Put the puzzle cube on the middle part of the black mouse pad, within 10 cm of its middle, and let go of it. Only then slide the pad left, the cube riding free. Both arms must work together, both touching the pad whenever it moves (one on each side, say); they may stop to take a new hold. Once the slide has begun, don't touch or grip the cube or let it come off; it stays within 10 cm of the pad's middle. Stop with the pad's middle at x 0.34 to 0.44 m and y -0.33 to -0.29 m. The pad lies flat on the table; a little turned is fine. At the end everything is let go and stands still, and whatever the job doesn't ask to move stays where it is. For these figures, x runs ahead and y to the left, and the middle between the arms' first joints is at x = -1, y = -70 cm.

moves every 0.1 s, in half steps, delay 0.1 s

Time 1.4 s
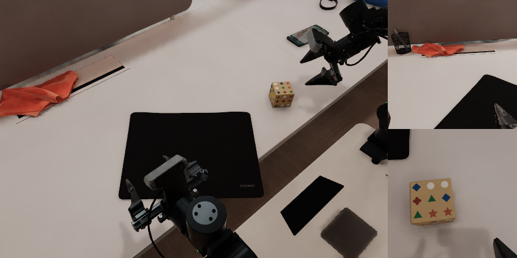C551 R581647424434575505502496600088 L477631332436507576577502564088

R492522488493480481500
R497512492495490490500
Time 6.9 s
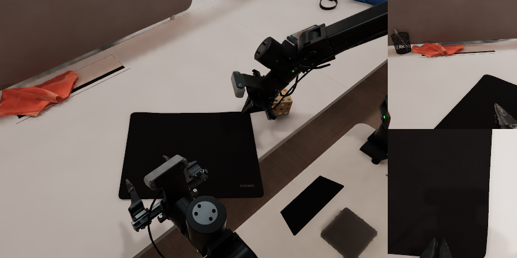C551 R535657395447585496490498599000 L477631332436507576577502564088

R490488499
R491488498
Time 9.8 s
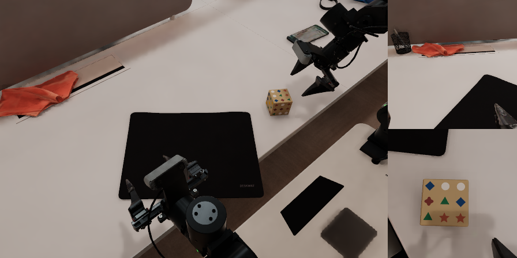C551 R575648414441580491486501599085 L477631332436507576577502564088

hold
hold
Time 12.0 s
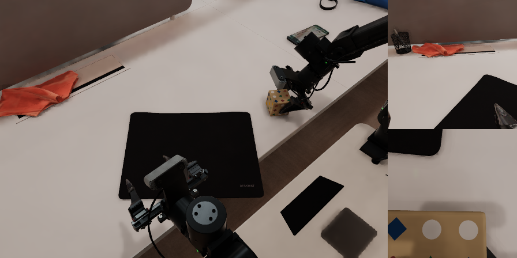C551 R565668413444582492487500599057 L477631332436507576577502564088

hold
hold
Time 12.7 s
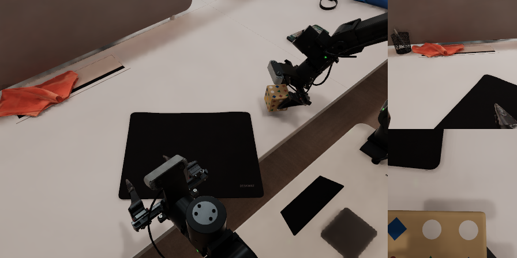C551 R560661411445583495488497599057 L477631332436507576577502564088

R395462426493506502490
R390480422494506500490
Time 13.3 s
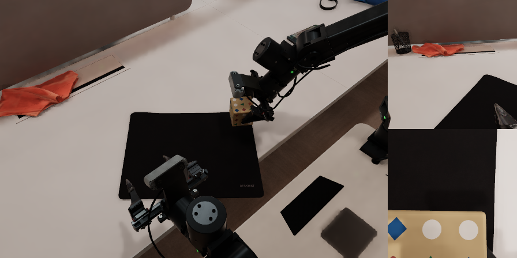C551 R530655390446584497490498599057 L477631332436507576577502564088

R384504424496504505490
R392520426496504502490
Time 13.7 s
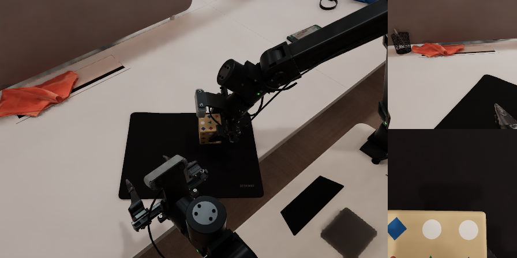C551 R509659377445583498492498600057 L477631332436507576577502564088

R452546464
R473534482
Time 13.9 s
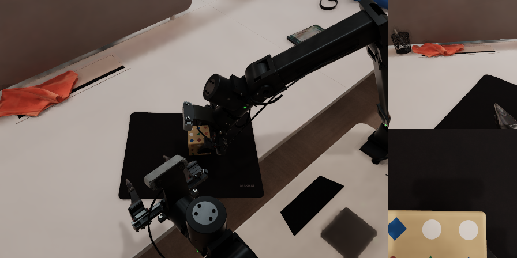C551 R503664372446584498493498600057 L477631332436507576577502564088

R481518489498500506490
R489508491
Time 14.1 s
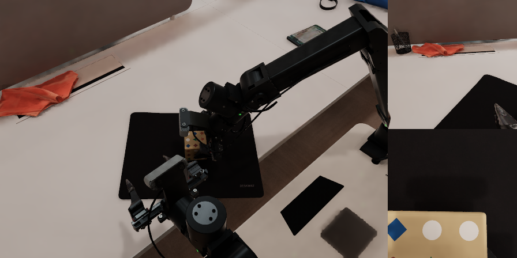C551 R501667371445584498494498600057 L477631332436507576577502564088

R497506492
R501506493
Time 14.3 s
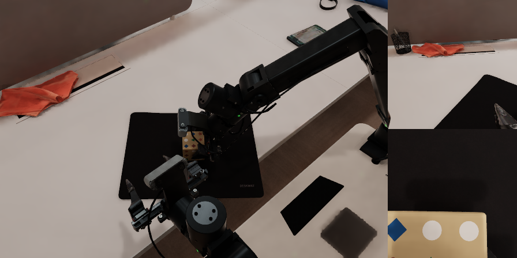C551 R500667371444583498494498600057 L477631332436507576577502564088

R502506494
R502506494
R502506494
R502506494
R502504494
R502504494
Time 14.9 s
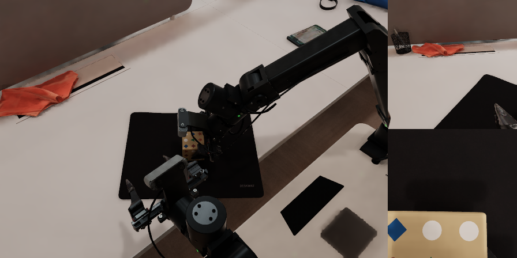C551 R500667371444583498494498600057 L477631332436507576577502564088

R502504494
R502504494
R502504494
R504504495
R503504497
R503504497
R503504497
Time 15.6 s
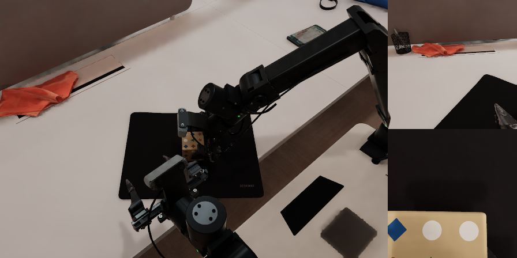C551 R500667371443582498494498600057 L477631332436507576577502564088

R503502497
R503504497
R503504497
R504502498
R503502500
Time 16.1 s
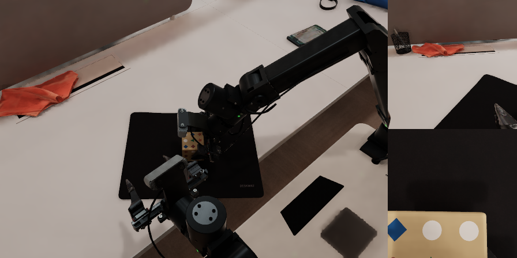C551 R500667371443582498494498600057 L477631332436507576577502564088

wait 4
R503502500498500499530 L496504507497504497500
R503502500498500499530 L494510513494510498500
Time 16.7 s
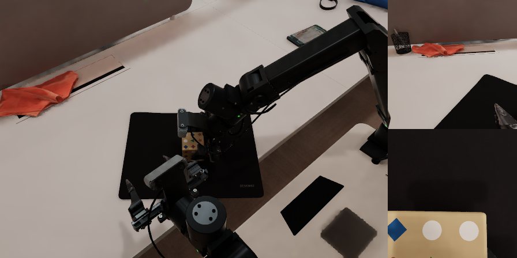C551 R500668370444583497493499600059 L477632332436508576577501564088

R500498503500502500526 L492510525493518496500
R481476513502504510508 L491510535490526497500
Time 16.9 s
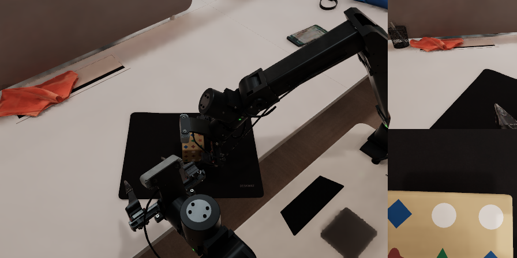C551 R503671369448585495491500600082 L476634333438512577578501562088

R493464515502504510500 L488512545488534495500
R507450511502504510500 L485510551487538497500
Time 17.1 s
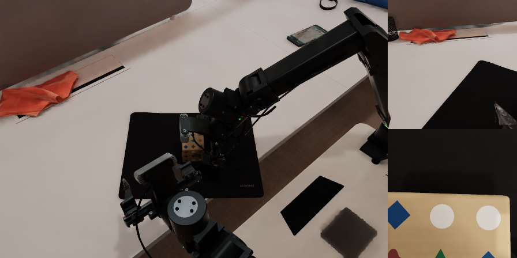C551 R502670370448585496492500600085 L474638336445519581583501556088

R532434509501504508500 L484514555486542498500
R550430509500504506500 L483518554484542497500
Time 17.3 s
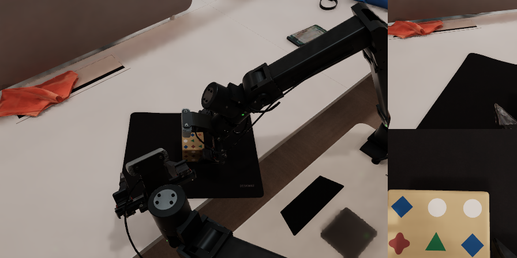C551 R504666370445584496493500600085 L472641340455526585589500547088

R556438511498526511500 L484524552483542496500
R555450513494546519500 L485530551481542494500
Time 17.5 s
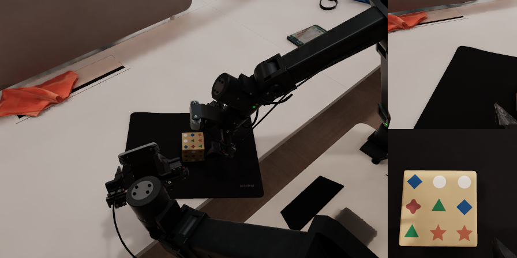C551 R509660371444583498496500600085 L470644345467533588594500535088

R554462514492558525500 L487538546481542492500
R551464517492562528500 L489544543479542490500
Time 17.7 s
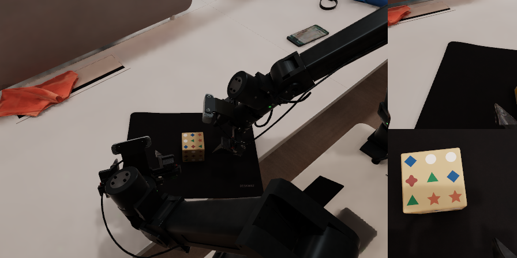C551 R516656372441580505510501599085 L468647350479539589597499524088

R553474521491564529500 L492548540478542489500
R556484524489566528500 L494550537479542487500
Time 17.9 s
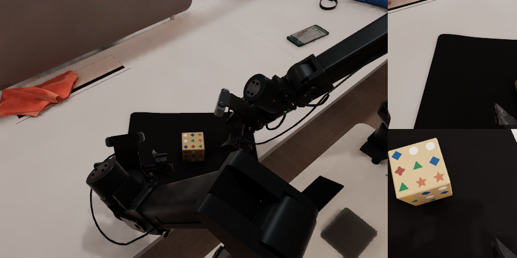C551 R522654373437576515528504596085 L465651354491546588599497512088

R556496527489566528500 L500556531479542487500
R556504527491566529500 L504556530479544487500
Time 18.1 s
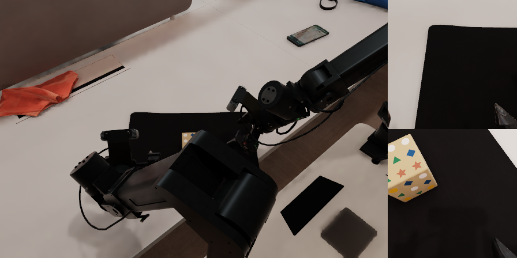C551 R528654374436572525545509589085 L463656358503553585600494501088

R550520525491564529500 L506552524482538487500
R544528525492564530500 L510548516486530488500
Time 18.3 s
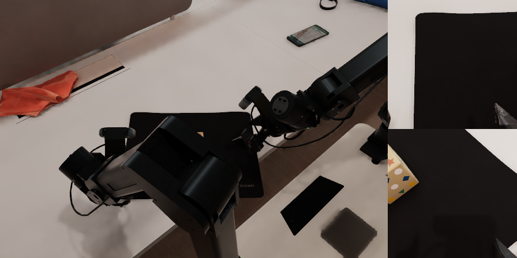C551 R534656376437569536561515578085 L462661361515558580599490489088

R533538520493556526500 L512540510494518492500
R527546518495546522500 L511534509500510494500
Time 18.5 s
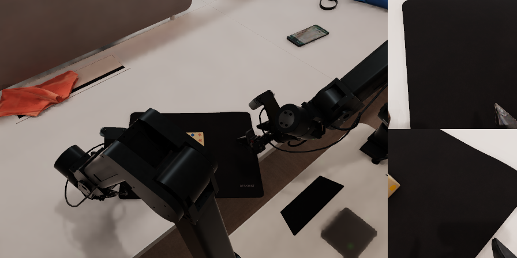C551 R538660377439565546572521566085 L462666362522562576598487482088

R515542513497528516500 L508524507503504497500
R507532511501514511500 L503514505
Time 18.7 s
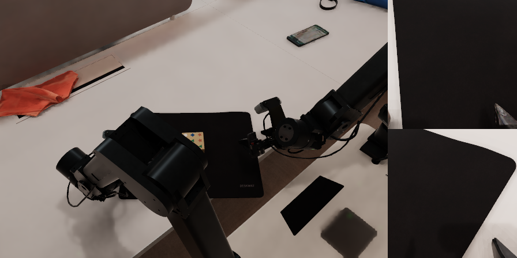C551 R541665378442563552579526556085 L462670362524562575597486480088

R499522507502506507500 L506516502
R498520506503502505500 L508520499
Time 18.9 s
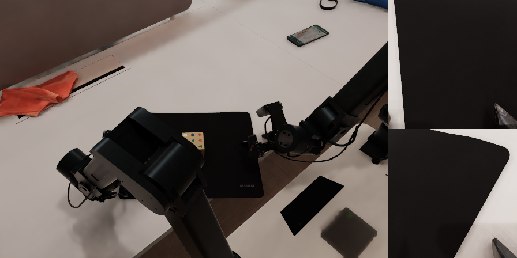C551 R542668379443562553580528554085 L462670363524560576597487479088

R500516503 L510520495497500495500
R504516498 L511518493492500493500
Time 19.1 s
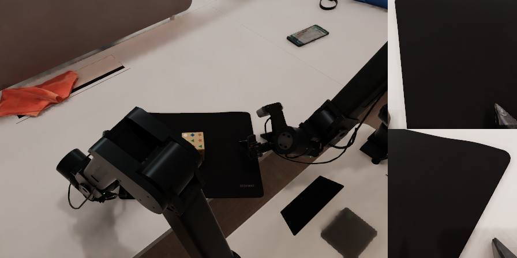C551 R541668379441559555579529553085 L461671364524559577597489478088

R505516497497498495500 L511518491491500492500
R505516497497498495500 L512518489490498494500
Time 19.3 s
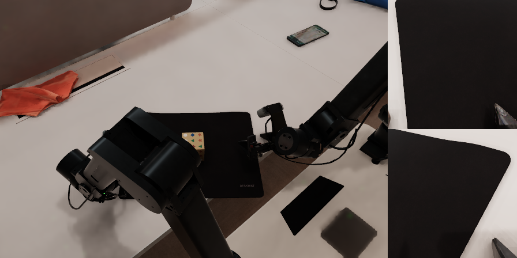C551 R541668380441558556579530553085 L461671365525558578597489478088

R505516497497498495500 L513518488490498494500
R505516497497498495500 L512520489490498494500
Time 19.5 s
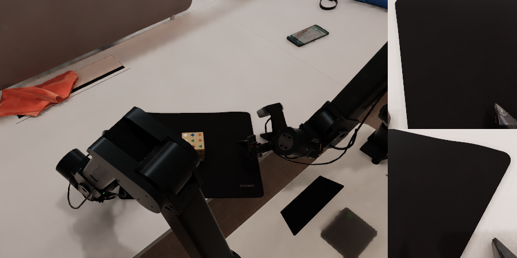C551 R541668380441558556579530553085 L461671365525558578597489478088

R505516497495498493500 L512518489490498494500
R505514494494498495500 L512516489491498495500
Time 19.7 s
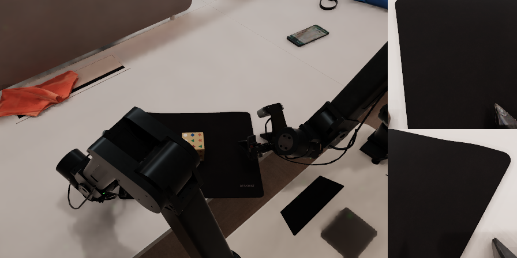C551 R541668380441558556579529553085 L461671365525558578597489478088

R505516494494498495500 L510516488491498495500
R505514494494498495500 L511516491490498494500
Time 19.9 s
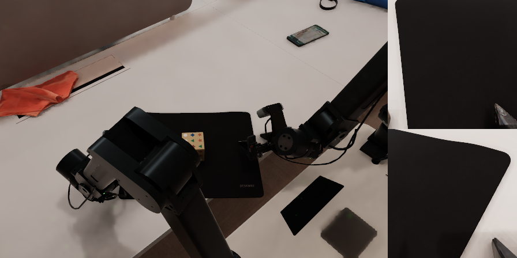C551 R541668380441558556579529553085 L461671365525558578597489478088

R505514494494498495500 L512516489491498492500
R505514494495498496500 L511516491492498493500
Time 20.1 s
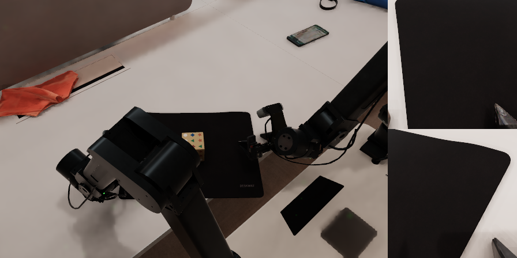C551 R541668380441558556580529553085 L461671365525558578597489478088

R505514494495496496500 L511516491492498493500
R505514494495498496500 L509516489492498493500
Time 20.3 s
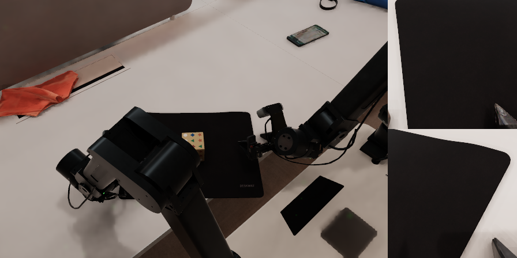C551 R541668380441558556579529553085 L461671365525558578597489478088

R505514494494496495500 L509516489492498493500
R505514494494498495500 L511516491492498493500
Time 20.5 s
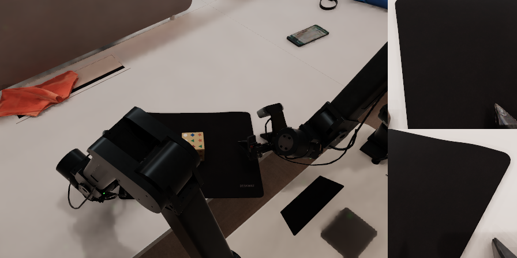C551 R541668380441558556579529553085 L461671365525558578597489478088

R485512495494496495500 L521512497492498493500
R467508498494496495500 L531506500492498493500
R459504486493496496500 L544506501491498492500
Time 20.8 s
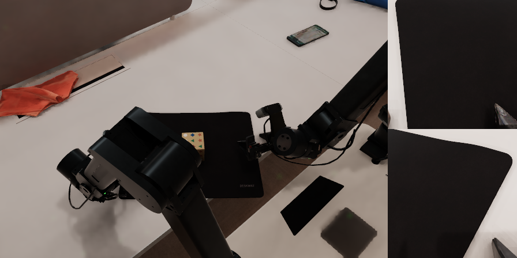C551 R539669380441558556580529553085 L462671365524559577597490478088

R464500472495496496500 L551508499494500492500
R463496463 L535508496497500492500
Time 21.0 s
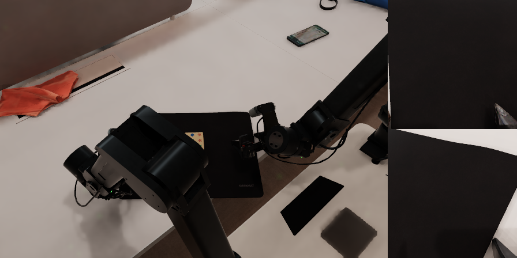C551 R536669380443559557581526553085 L464671365522560576597490479088

R451490456490498505500 L532506496498502487500
R439488451485494511500 L519504487497502485500
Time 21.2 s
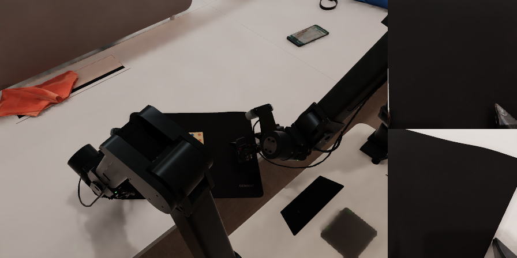C551 R536669380447560561583519553086 L464671366520561577598492480088

R426486447481490516500 L504504477497500485500
R415482443477488520500 L493504471499500486500
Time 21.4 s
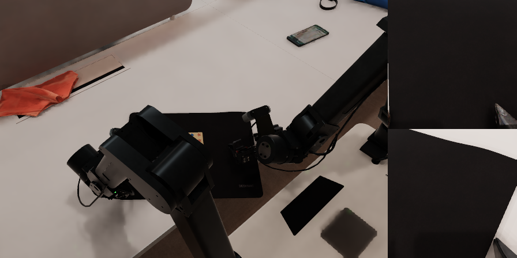C551 R534670379450560563584515553087 L463671365520561576598492481088

R415482443477486520500 L494506474499502486500
R418484445479486519500 L495506475499502486500
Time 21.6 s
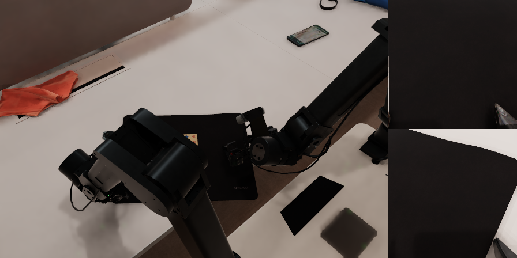C551 R530670378449560562583516554088 L459671363518562577598492483088

R415482446479486519500 L497504473499502486500
R415482446476486519500 L495506472499500486500
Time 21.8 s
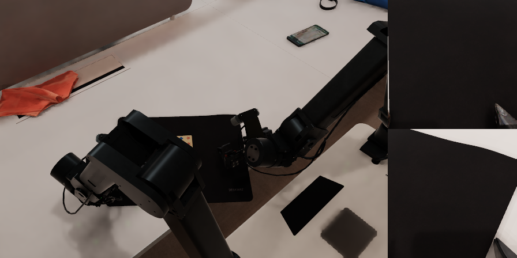C551 R527670377448560561582516555088 L456671361517562577598492484088

R418482445477486517500 L498506475502500486500
R418482445479486519500 L498506475502500486500
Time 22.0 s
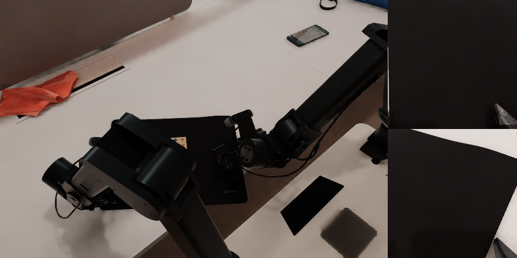C551 R523670375447560560582516556088 L452671358516562577599492486088

R416482444479486519500 L498506475499500486500
R416482444477486520500 L498506475499502486500
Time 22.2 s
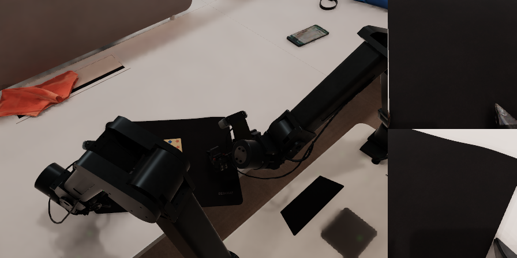C551 R519670374447560560581515556088 L449671356515561578599492487088

R415482443476484519500 L497506476500500484500
R413482441476484519500 L497506476500500484500
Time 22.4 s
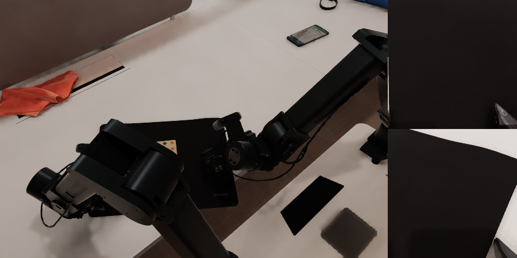C551 R515670373446560560581515557088 L446671354514562578599492488088

R413482441476484519500 L497506476500500484500
R412482440476484519500 L497506476499500486500
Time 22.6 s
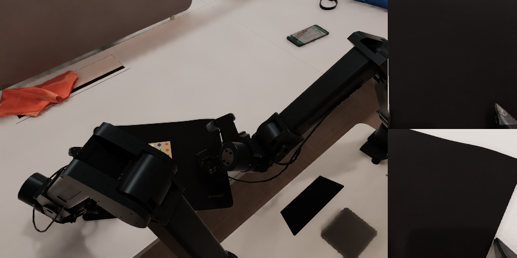C551 R512670372446560559580515558088 L442671352513561578599492489088

R415482440476484519500 L498506477499500486500
R416482438476482519500 L500506479500500484500
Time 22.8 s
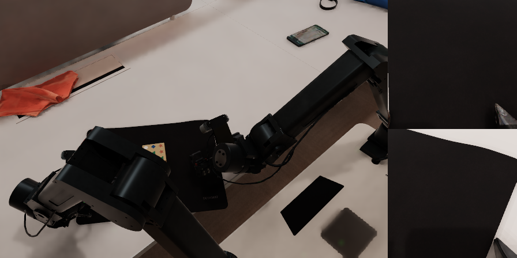C551 R508670371446560559580514559088 L439671349512562578599492491088

R500500500500500500500 L500500500500500500500
R500500500 L500500500500500500500
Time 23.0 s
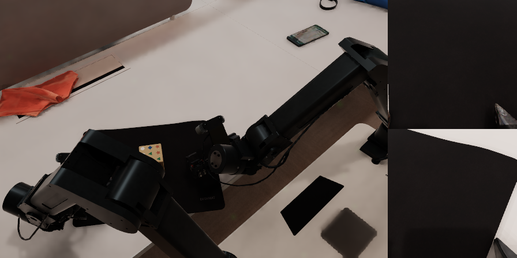C551 R506670370445560559579514559088 L437671348512561578599492491088

L507500504
L509500502502502494500
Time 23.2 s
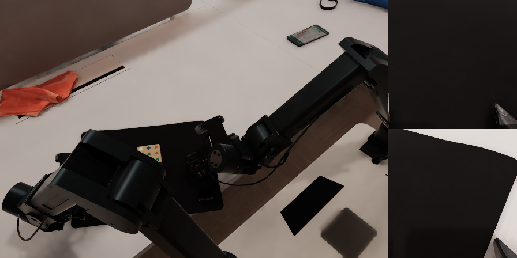C551 R506670370445560558579515559088 L436671348511562578599493491088

L507500504
L507500504
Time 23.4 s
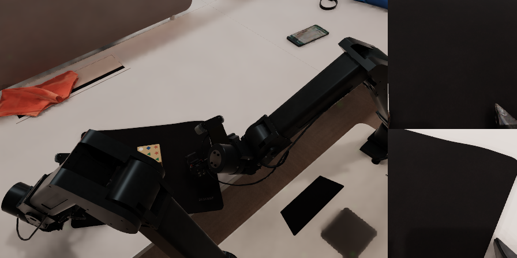C551 R506670370445560558579515559088 L436671348512562578599492491088

L509500502
L509500502
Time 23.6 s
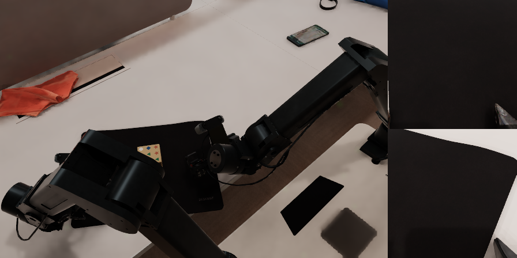C551 R506670370446560558579515559088 L436671348512562578599492491088

R501498498489492509500 L509504502503502490500
R503498497476484522500 L510506503503502481500
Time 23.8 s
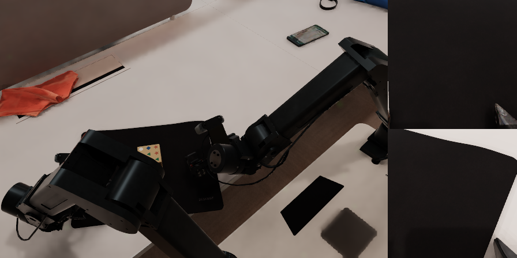C551 R506670370445560558579516559088 L436671348512561578599491491088

R484496481479484516500 L521508503500502484500
R466496463488490505500 L536510502497502492500
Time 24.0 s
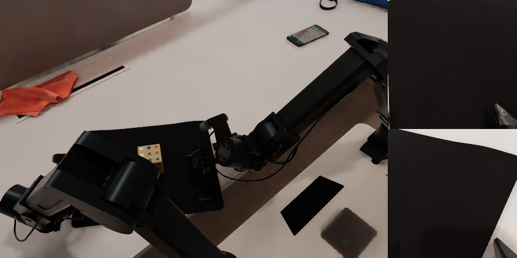C551 R506669370439559552575525561088 L436670349515558580599488490088

R455494454494494500500 L531510500495500493500
R440488441489492507500 L528506501496500489500
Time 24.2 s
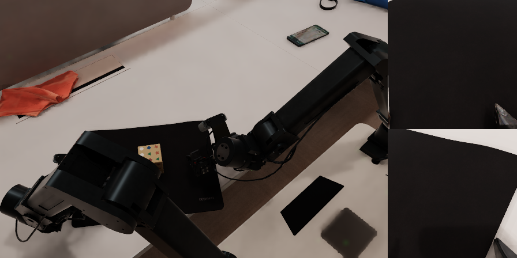C551 R506669370441560554577520561088 L437671349514559580599490490088

R428484436481488513500 L518506494496500486500
R420482431475484520500 L507506485496500486500
